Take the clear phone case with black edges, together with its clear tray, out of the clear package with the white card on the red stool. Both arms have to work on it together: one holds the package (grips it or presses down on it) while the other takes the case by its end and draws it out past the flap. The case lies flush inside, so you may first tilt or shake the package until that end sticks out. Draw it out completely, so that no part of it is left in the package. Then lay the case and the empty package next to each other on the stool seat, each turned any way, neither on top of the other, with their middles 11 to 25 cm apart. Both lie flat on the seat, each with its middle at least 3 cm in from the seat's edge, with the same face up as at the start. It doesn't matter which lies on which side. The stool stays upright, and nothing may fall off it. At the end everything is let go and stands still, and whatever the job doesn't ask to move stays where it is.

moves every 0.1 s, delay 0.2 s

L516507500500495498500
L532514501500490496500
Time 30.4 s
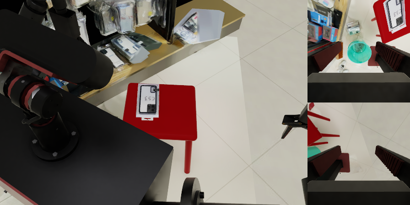C553 R617694358500600501588501452087e611662306 L420694454501600499587499450087e380665430

L547520500499487494500
L557524500499484493500e516507490
L559525499499483493500e517508488
L558525500500484494500
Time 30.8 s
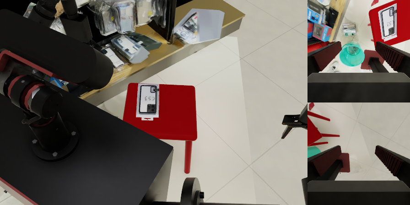C553 R617694358500600501588501452087e611662306 L436700455508600499594492465087e385668427

L559525499500484493500
L559525499499484493500
L559525499499484493500
L559525499499483493500
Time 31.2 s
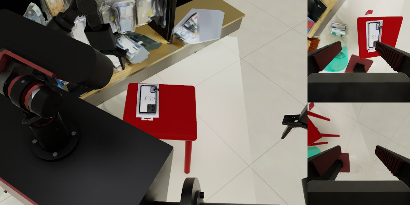C553 R617694358500600501588501452087e611662306 L461711456518598502598482491087e393671420

L559525499499483493500
L559525499500484493500
L548520498500487495500
L536516498499491496500e510498498
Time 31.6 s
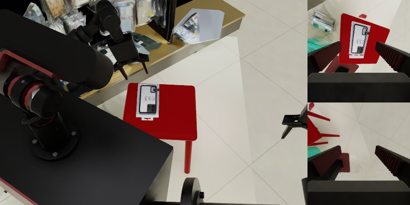C553 R617694358500600501588501452087e611662306 L486722457527596507595472517087e402673413

L519508499500496498500e502498503
L503502500
hold
hold
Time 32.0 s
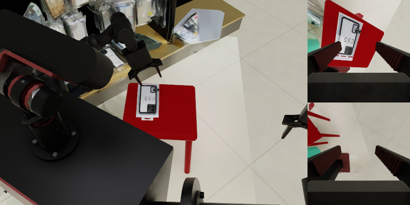C553 R617694358500600501588501452087e611662306 L499728456531595510591468527087e407673411

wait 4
R489505506502504501500 L513509510500496498500
R478510513503508503500 L525518520501493496500
R466516518505510504500 L536525527502492495500
R460519522506512504500e471517497 L543530532503490494500e513491509
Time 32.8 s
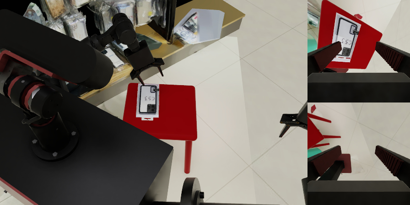C553 R614695360498600503585503448087e608664306 L502730459532594512589466530087e409673411

R457519523506512505500e471517495 L545532533503490493500e515488511
R458519522506511505500 L542532534504491493500
R458520522506512505500 L526533521503494493500
R457520521506512505500 L511534507503498493500
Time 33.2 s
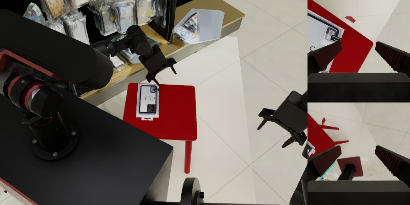C553 R598703370494599513573513433087e596671305 L520742473539590521579456542087e414670413

R457520521506512505500 L489524504501499499500
R457519522506512505500 L471515503497500506500
R457519521506512505500e481510480 L468506505498500504500e478502512
R457519521507512505500e503507474 L468501507e469506508
